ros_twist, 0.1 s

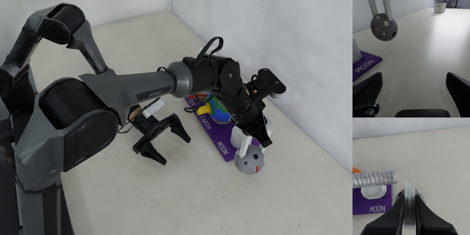R 489 -237 175, 52 -10 -85, -17 -99 2, 14. L 340 -103 47, 37 -90 -25, -92 -38 0, 95. Camera 126 -558 669, 31 64 -71, 89 -45 -1

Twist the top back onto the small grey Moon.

right_twist: {linear: {x: 0.055, y: -0.020, z: 0.012}, angular: {x: 0.01, y: 0.00, z: 0.19}}
right_gripper: {position: 0.000}
left_twist: {linear: {x: 0.000, y: 0.000, z: 0.000}, angular: {x: 0.00, y: 0.00, z: 0.00}}
left_gripper: {position: 0.096}
